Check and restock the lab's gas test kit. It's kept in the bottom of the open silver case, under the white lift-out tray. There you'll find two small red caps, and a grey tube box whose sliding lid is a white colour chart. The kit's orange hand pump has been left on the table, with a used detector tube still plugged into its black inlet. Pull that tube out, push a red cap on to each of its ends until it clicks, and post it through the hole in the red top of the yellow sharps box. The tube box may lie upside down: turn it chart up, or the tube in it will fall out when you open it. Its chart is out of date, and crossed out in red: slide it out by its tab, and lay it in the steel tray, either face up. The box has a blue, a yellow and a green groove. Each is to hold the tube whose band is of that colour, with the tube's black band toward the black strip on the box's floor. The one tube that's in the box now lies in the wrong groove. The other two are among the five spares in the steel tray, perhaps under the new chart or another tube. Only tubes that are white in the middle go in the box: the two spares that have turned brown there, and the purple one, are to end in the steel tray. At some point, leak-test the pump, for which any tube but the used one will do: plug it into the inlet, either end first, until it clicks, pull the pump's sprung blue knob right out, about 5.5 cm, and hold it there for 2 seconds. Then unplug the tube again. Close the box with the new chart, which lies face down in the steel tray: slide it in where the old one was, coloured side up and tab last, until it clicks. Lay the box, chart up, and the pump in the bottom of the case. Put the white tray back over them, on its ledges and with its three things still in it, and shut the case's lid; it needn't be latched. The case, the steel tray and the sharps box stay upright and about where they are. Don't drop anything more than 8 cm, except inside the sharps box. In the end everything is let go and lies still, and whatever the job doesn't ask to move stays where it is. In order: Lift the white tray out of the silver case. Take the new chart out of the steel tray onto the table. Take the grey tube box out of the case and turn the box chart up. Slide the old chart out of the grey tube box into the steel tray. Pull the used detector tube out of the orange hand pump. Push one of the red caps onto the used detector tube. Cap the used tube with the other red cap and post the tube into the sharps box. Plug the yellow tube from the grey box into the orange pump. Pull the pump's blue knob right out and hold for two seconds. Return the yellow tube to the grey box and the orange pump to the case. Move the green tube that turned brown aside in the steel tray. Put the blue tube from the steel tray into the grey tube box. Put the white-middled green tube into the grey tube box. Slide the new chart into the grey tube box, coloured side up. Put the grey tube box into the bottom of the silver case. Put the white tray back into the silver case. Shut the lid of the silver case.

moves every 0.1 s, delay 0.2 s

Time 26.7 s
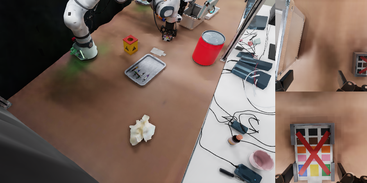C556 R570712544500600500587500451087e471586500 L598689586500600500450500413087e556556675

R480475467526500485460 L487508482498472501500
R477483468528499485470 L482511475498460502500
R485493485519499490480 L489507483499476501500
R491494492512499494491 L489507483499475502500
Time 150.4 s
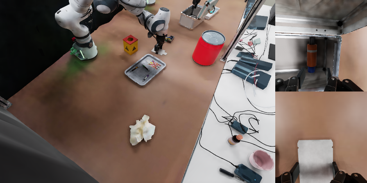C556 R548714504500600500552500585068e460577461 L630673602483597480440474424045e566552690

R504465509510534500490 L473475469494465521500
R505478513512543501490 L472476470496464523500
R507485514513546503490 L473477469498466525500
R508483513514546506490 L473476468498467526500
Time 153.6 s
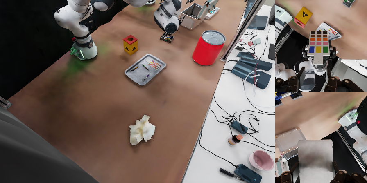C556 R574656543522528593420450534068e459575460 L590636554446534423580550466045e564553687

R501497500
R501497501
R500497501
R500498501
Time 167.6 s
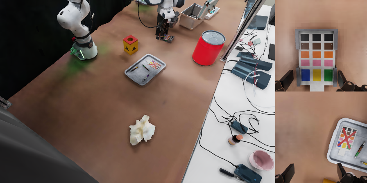C556 R539667488498600501460500408087e433550484 L563712548501600499448500415087e570585652

R487489482500499498500 L498500499
R496496493 L501499499499500500460
R500499497 L501500500500500500460
L501500500500500500460
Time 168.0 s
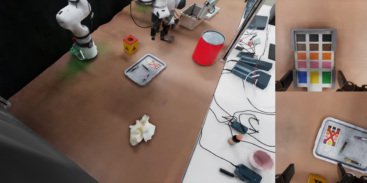C556 R532662479500600500462500407087e424546487 L562713548500600500448500415085e571588651

R502500499 L501500500500500500460
L501500500500501500460
L500500500500501500460
hold
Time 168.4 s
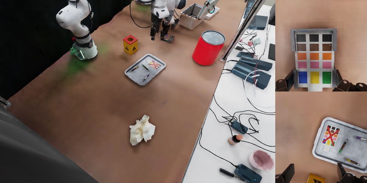C556 R532662479500600500462500407087e423546487 L562714548500600500448500415077e571588651

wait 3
L500491500
L500482500
L501459502
L502444504
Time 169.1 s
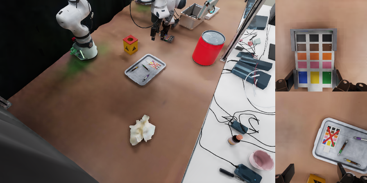C556 R533662479500600500462500407087e423546487 L562711548500600500447500415077e570585653

L512437513
L520440521500502500490
L534458534500503501490
L542470542500503501490
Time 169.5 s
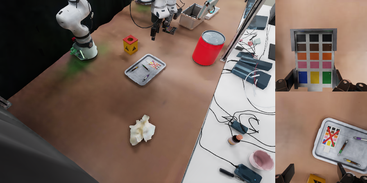C556 R533662479500600500462500407087e423546487 L567686552501600500447500415077e569572662

L547487547500504501490
L547494545499505500490
L547497546500504500490
L547497546500504501490e502485531
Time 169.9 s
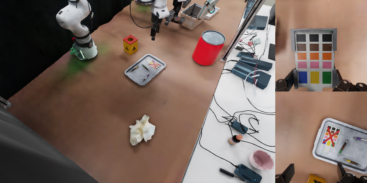C556 R533662479500600500462500407087e423546487 L586678570501600500442500418077e569561676

L549495546499504501490e501486530
L549496546499504500490
L547497546499505500490
L546496545500505500490
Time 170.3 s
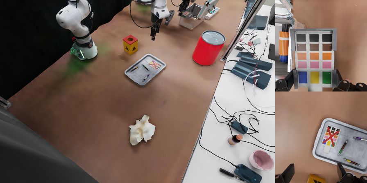C556 R533662479500600500462500407087e423546487 L607677590500600500438500422077e569555688

L548496545500504500490
L549496545500504500490
L545496542499504500490
L543497540499504500490
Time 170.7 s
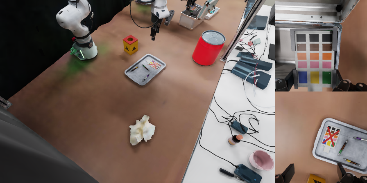C556 R533662479500600500462500407087e423546487 L628676609500600500433500426077e569552696

L528503526
L514509512
L502507500
L502503500
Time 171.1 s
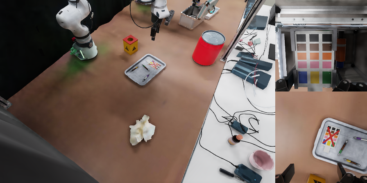C556 R533662479500600500462500407087e423546487 L640677621500600499431499428077e570552700

L502499500
hold
hold
hold
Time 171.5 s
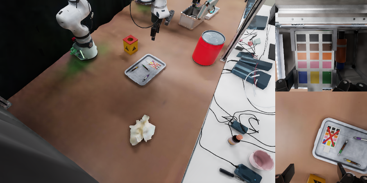C556 R533662479500600500462500407087e423546487 L640677621500600499431500428077e572552700

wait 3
L500507500
L500514500501501499490
L500531500
L501541499
L502549499
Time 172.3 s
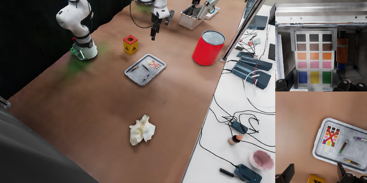C556 R533662479500600500462500407087e423546487 L640683621501600501430501429077e575555699

L502550499
L501543499
L502535499
L503522499
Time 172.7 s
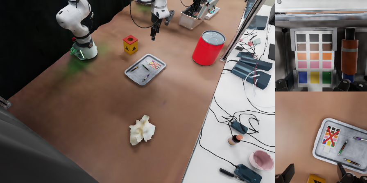C556 R533662479500600500462500407087e423546487 L640703621500600500430500429077e585561696

L502516499
L500513499
L501513500
L501508500
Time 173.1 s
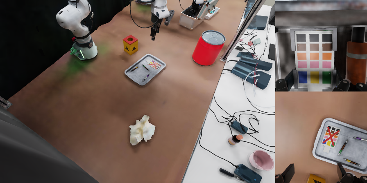C556 R533662479500600500462500407087e423546487 L640710621501600500430501429077e589566694

L501503499
L501500499500500500514
L500500500500500500509
L500501501500500500509
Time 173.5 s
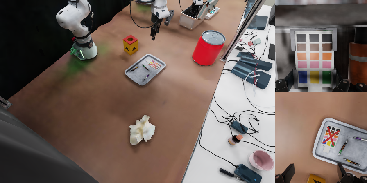C556 R533662479500600500462500407087e423546487 L640712621501600500430501429077e591567694

L500501501500500500505
hold
hold
hold
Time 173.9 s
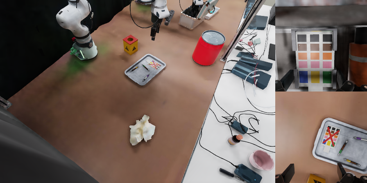C556 R533662479500600500462500407087e423546487 L640712621501600500430501429086e590567694

L499492500
L500484500
L499464501
L498451501
L498442502
L497442502
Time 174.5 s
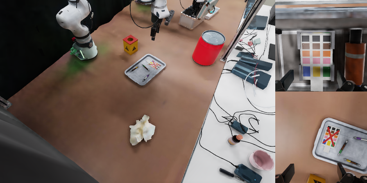C556 R533662479500600500462500407087e423546487 L641700621502600500430501429086e584561696

L500443503500497502500
L503443504500495502500
L522462514500477501500
L537482524499460501500
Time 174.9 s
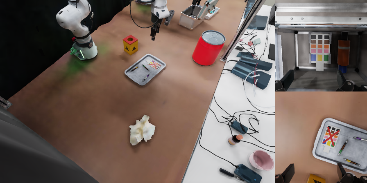C556 R533662479500600500462500407087e423546487 L642675622501600500433501426086e574553700

L548496529499455501500
L547493526499455501500
L544487524500455501500
L544488525500455501500
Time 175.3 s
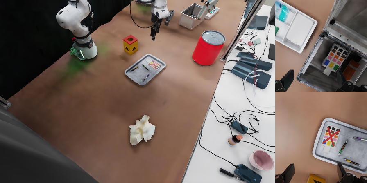C556 R533662479500600500462500407087e423546487 L660669633501600499492499400086e574553702

L546500525500455501500
L546507524500455501500
L534527517500467501500
L524541512500478500500
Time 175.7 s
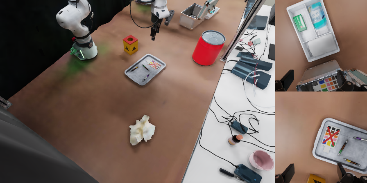C556 R533662479500600500462500407087e423546487 L679668645501600500558499418086e582558703

L510538503500489500500e516515491
L505524500e508509492
L500504498
hold
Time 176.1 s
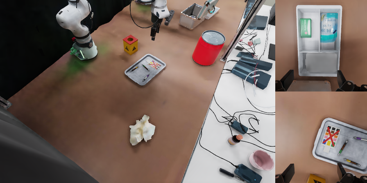C556 R533662479500600500462500407087e423546487 L685682648500600500572500431086e590565702

hold
hold
hold
hold
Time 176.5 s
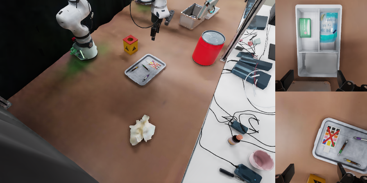C556 R533662479500600500462500407087e423546487 L685682648500600500572500431086e590565701

L503509503500500500460
L506518506500500500460
L514536511500500500460
L519547514500500500460
L517542512500500499460
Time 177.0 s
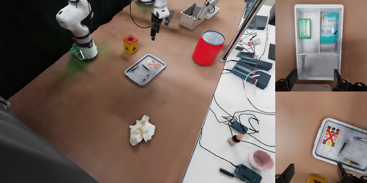C556 R533662479500600500462500407087e423546487 L687689650500600500572500431065e593568701

L512531508500500499464
L505516504501501499474
L503513502501501500483
L502513500500500500492
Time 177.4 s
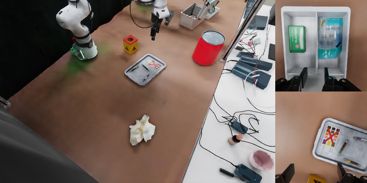C556 R533662479500600500462500407087e423546487 L691703654500600500572500431027e600576701

L502512500
L502506500
L501502500
L501500500501500499480
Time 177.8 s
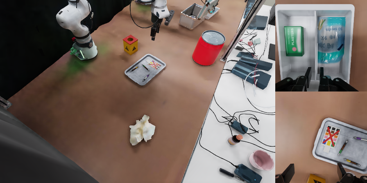C556 R533662479500600500462500407087e423546487 L692707654500600499572500431019e602578701

L500501501501500500480
L500501501501500500482
L500500501500500500492
hold
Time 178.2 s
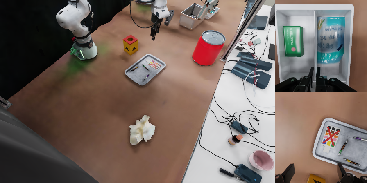C556 R533662479500600500462500407087e423546487 L692707654500600500572500431002e602578700

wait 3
L500492500
L500485500
L495468504
L489458508
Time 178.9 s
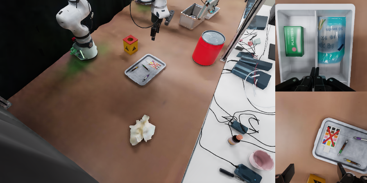C556 R533662479500600500462500407087e423546487 L692705654501600500572499431002e600576701

L485449513
L484447514
L482448511
L480448509
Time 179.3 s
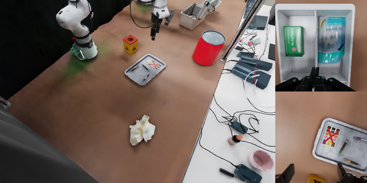C556 R533662479500600500462500407087e423546487 L688685659501600500572499431002e591565704

L470457495
L462466482
L457486466
L460498461
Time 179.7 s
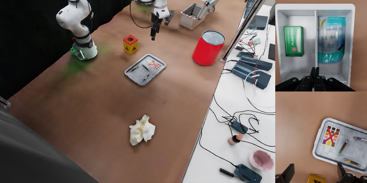C556 R533662479500600500462500407087e423546487 L677667657500600500572500431002e579555705

L462506459
L462504459
L461502460
L461502459
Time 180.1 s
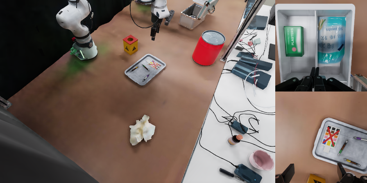C556 R533662479500600500462500407087e423546487 L661667640500600500572500431002e571552701

L462504459
L463503460
L470504464
L477505467
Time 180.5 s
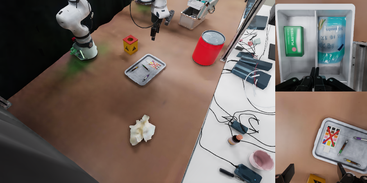C556 R533662479500600500462500407087e423546487 L645669622500600499572500431002e568551697

L489507474
L495507479
L500503490
L500500497
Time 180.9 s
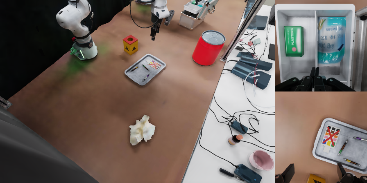C556 R533662479500600500462500407087e423546487 L638671611500600500572500431002e568552694

hold
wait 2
L499507500
L499515500
L499523499
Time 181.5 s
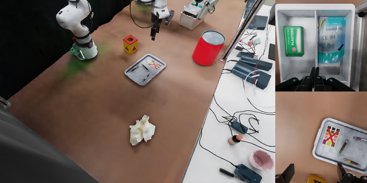C556 R533662479500600500462500407087e423546487 L638672610500600500572500431002e570553693

L500526499500499500498
L501520499
L501515499
L501511499
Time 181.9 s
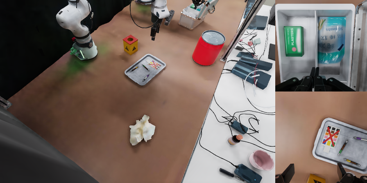C556 R533662479500600500462500407087e423546487 L638681610500600500573500431002e573555692

L500512499
L500512499
L500510499
L501505499
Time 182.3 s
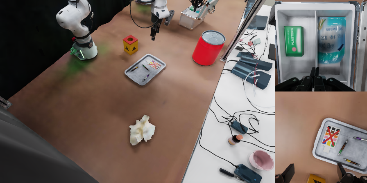C556 R533662479500600500462500407087e423546487 L638685610500600500573500431002e575557691

L500502499
hold
hold
hold
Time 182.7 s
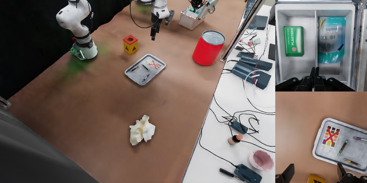C556 R533662479500600500462500407087e423546487 L638687610500600500573500431002e576558690

hold
L500502499
L500503500
L501503500500500500518
L501501500500500500518
L500501500500500500516
L500501500500500500507
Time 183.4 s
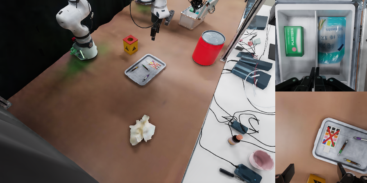C556 R533662479500600500462500407087e423546487 L638687610500600500573500431012e576558690

L500493500
L500485500
L501469502
L501459505499500502500
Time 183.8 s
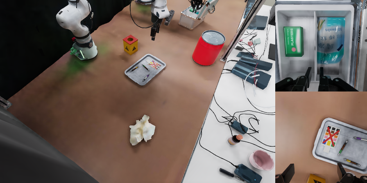C556 R533662479500600500462500407087e423546487 L639685610501600500573499432019e575557691

L514460518491497508540
L524467529484495513540
L537477541479493517540
L536480540478493519539
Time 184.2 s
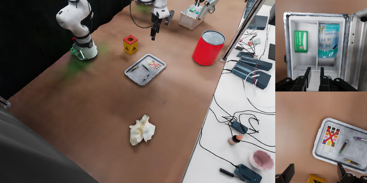C556 R533662479500600500462500407087e423546487 L645669616492599488576498435030e572553697

L539477532477493521531
L545477531476493522522
L545478515477494522513
L544479501478495522500
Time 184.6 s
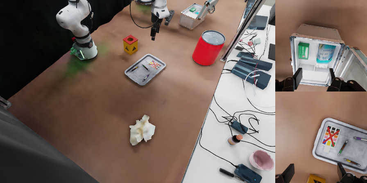C556 R533662479500600500462500407087e423546487 L662660633469584456584502446065e583559708

L539481482482496520500
L538482477484497518500
L532483471486498515500
L530484467487498514500
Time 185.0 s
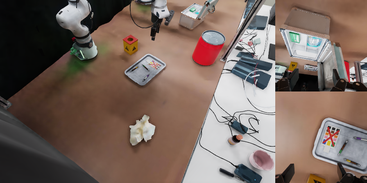C556 R533662479500600500462500407087e423546487 L678654630453557433586513450070e603580714

L523488473491498510500
L517491482494499507500
L507491494497500503500
L502494500
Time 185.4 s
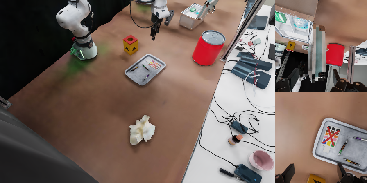C556 R533662479500600500462500407087e423546487 L688651620447539425585519451070e614601710

L500497501
L500497501
L500497501
L500497501
L500498500
L499499500
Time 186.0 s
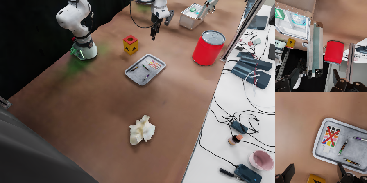C556 R533662479500600500462500407087e423546487 L689649620447538424585519450070e615605708

hold
hold
hold
hold
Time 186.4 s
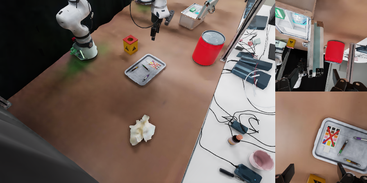C556 R533662479500600500462500407087e423546487 L689649620447538424585519450070e615605708

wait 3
L496503495500500500491
L492506490500500500491
L488508485500500500493
L487508484
L489507486
